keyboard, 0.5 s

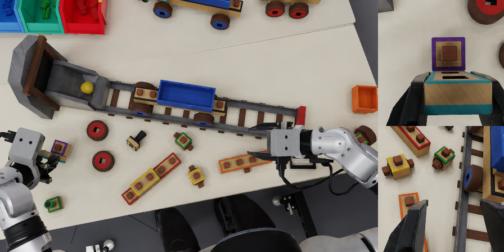R 133 673 129, -81 57 13, 0 -21 98, 43. L -314 734 108, 15 85 50, 96 0 -29, 31. Camera 822, 0 97 23, 100 0 0

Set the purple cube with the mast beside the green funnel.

L> a5 f1 s1 k1 q1 x31
